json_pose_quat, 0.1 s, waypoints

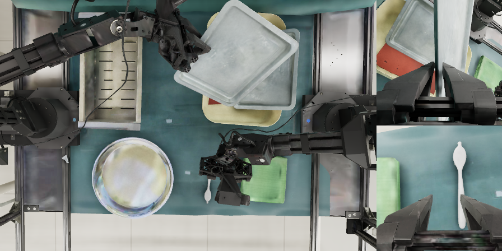R -190 -98 76, -62 7 -78, 11 99 0, 37. L 174 -32 286, -1 -83 -56, -84 -30 46, 6. Camera 3 -3 859, -2 1 -100, 2 -100 -1
{"right": {"position": [-0.190, -0.098, 0.076], "rotation": [0.333, -0.051, -0.942, -0.020], "gripper": 0.037}, "left": {"position": [0.174, -0.032, 0.286], "rotation": [0.416, 0.775, -0.424, 0.218], "gripper": 0.006}}

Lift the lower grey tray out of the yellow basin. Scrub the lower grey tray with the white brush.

{"right": {"position": [-0.064, -0.228, 0.120], "rotation": [0.401, -0.246, -0.882, -0.011], "gripper": 0.038}, "left": {"position": [0.079, 0.060, 0.276], "rotation": [0.495, 0.691, -0.520, -0.084], "gripper": 0.000}}
